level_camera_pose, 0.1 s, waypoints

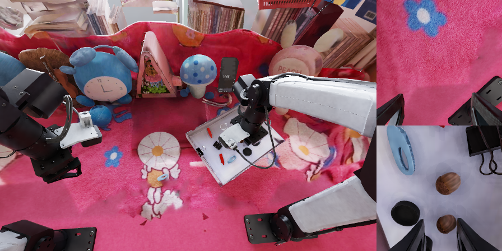R 209 516 244, 6 100 -7, -56 9 82, 34. L -282 413 128, 0 100 -2, 63 -1 -78, 69. Camera 547, 3 86 50, 100 -4 0
R552629311506600493444509582034 L430603282500600498563499422069

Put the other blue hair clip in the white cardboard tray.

R543612310501600499443502582035 L430603282500600498563498422070
